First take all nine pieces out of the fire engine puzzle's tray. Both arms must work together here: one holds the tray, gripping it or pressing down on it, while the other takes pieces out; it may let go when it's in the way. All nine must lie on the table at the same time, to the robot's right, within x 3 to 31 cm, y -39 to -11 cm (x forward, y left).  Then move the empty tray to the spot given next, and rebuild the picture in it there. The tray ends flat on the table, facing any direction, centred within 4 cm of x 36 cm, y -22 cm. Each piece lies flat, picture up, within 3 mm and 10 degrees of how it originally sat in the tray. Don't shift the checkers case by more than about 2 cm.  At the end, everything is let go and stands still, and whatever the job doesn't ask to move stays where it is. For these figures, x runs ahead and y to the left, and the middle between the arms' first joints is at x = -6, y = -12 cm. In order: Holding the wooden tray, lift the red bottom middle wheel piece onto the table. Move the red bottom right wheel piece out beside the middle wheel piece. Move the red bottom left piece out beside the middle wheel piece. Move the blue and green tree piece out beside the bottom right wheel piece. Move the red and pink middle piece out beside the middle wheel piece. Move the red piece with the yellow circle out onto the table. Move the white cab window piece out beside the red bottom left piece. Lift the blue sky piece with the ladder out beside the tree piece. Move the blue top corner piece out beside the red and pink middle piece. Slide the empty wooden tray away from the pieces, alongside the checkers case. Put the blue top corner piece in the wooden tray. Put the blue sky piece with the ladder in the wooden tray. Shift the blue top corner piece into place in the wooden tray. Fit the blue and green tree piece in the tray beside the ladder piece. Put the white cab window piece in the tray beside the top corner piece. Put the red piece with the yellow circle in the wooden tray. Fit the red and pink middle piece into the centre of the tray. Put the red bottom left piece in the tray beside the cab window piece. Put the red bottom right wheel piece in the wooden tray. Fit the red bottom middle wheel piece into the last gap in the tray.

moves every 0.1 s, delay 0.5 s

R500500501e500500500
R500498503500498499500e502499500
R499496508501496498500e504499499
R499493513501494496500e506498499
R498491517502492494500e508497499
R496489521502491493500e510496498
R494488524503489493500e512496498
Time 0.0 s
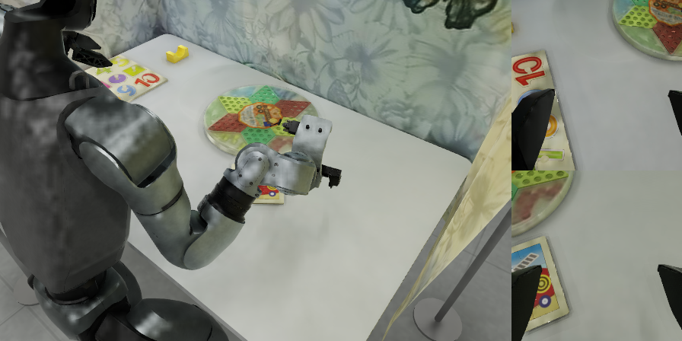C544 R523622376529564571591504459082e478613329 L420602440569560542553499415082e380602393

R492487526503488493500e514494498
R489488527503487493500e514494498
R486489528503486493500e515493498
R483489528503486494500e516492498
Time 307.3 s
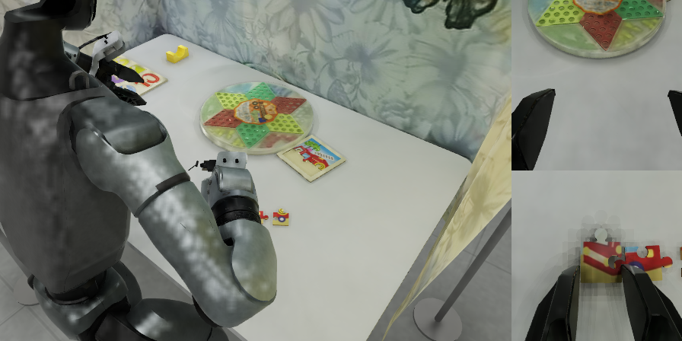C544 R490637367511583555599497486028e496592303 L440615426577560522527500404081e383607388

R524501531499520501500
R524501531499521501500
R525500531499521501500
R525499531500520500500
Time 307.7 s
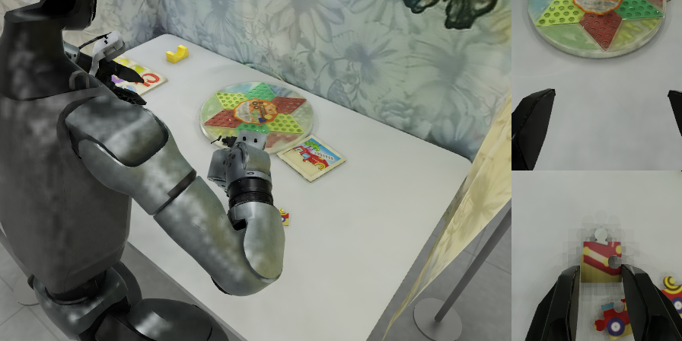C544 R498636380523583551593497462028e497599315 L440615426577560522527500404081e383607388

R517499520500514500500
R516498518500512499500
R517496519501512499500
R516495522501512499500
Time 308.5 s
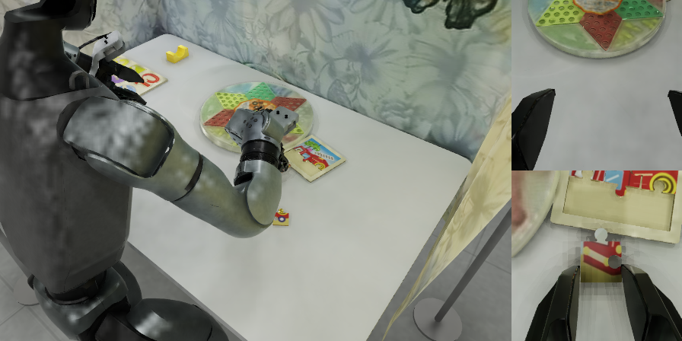C544 R511638398539585536570497429028e496602337 L440615426577560522527500404081e383607388

R506498513502502499500
R506497513502502499500
R505497513502502498500
R505496512502502498500
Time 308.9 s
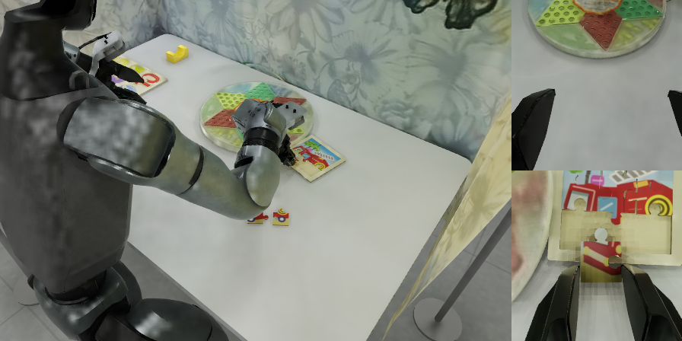C544 R515639402543585531563496423028e496601343 L440615426577560522527500404081e383607388

R504495510
R502495507
R501495506
R500495506
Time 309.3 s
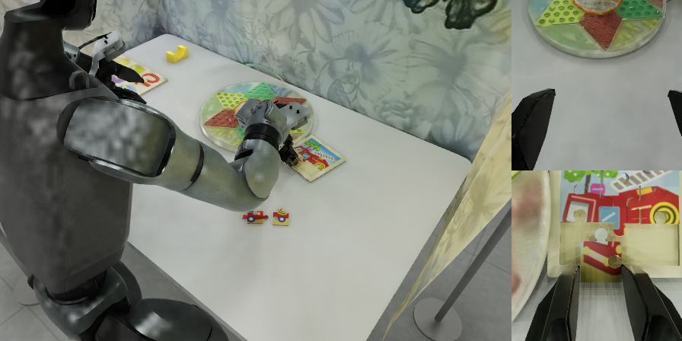C544 R517641404543585529561496421028e495600345 L440615426577560522527500404081e383607388

R500495506
R500495506
R500495506
R500495506
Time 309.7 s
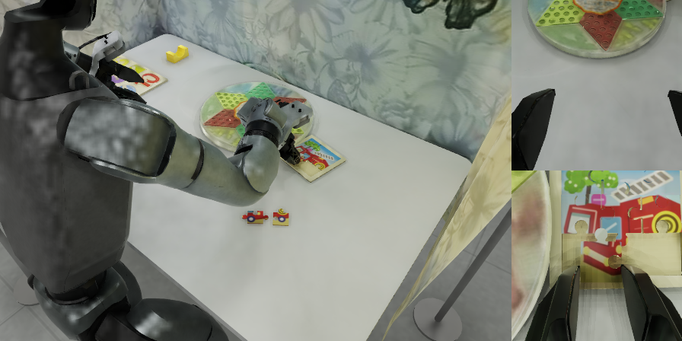C544 R518641405544585529559496420028e495599347 L440615426577560522527500404081e383607388

R500495506
R499495506
R499495505
R499495505
R499495505
R499495505
R499495505
R500495504
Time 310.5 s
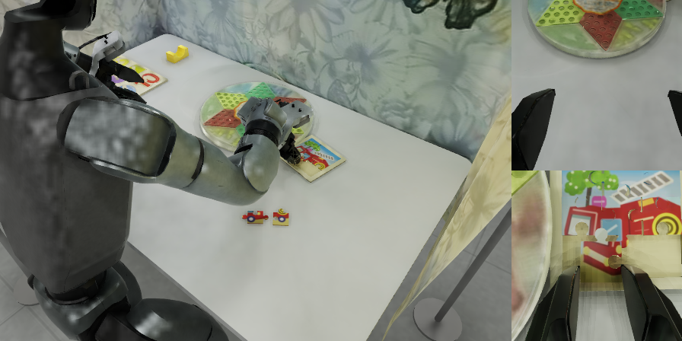C544 R518641406545585529559496420028e495599347 L440615426577560522527500404081e383607388

R500496504
R500497503
R500498502
R501498501
R501498501
R501498501
R501498501
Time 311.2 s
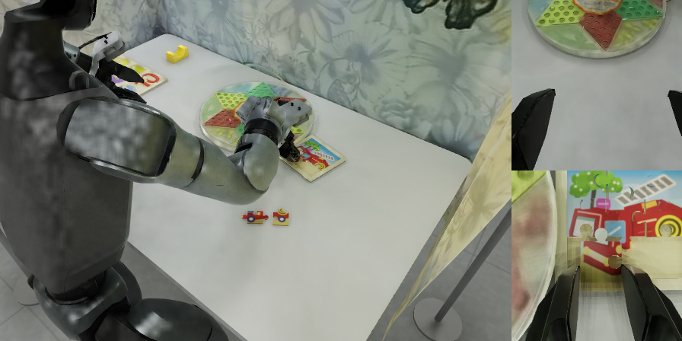C544 R518640406545584530560496420028e495599348 L440615426577560522527500404081e383607388

R501498501
R501498501
R502499502
R503500502
R503502501
R502504499
R501504499
R500504499
R500504499
R500503499
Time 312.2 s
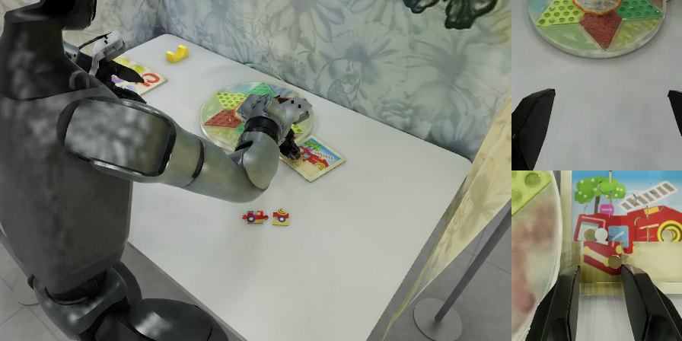C544 R518640407545584530560497420028e495598348 L440615426577560522527500404081e383607388

R500503499
R500502499
R500502499
hold
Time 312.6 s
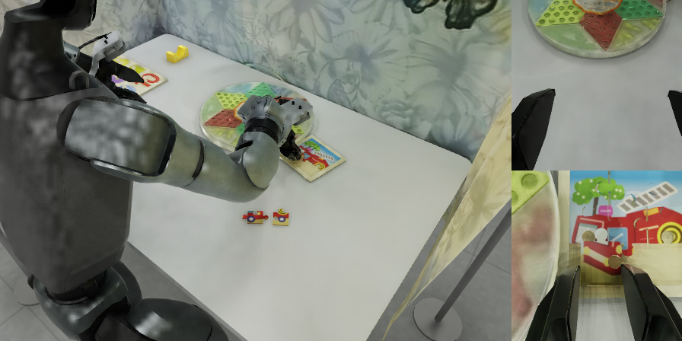C544 R518640407545584531560497420028e495598348 L440615426577560522527500404081e383607388

hold
hold
hold
R499502499
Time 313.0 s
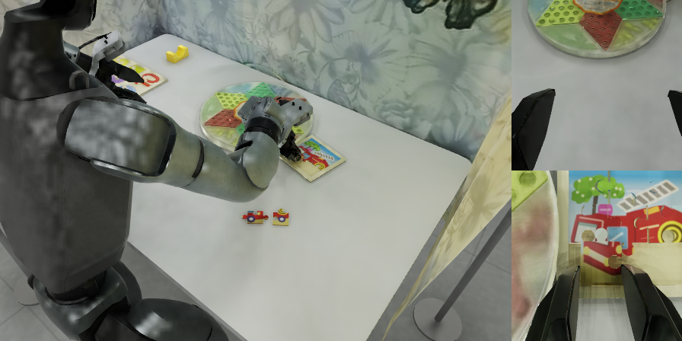C544 R518641407545584530560497420028e495598348 L440615426577560522527500404081e383607388

R498502498
R498502498
R498503499
R499502499
R500502499
R500502498500500500514
R500502498500500500506
R500502498
hold
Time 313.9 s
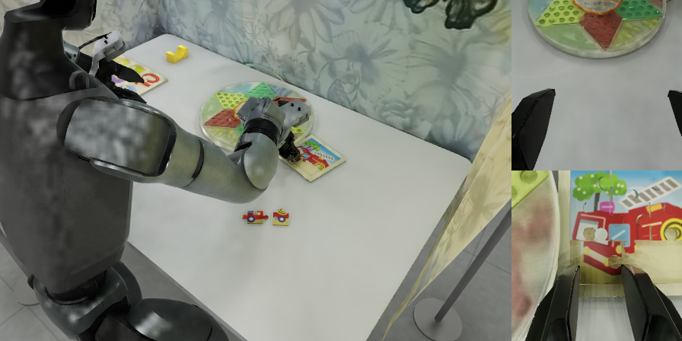C544 R518641407545584531560497420028e495599348 L440615426577560522527500404081e383607388

hold
R500501498
R500501498
R500501498
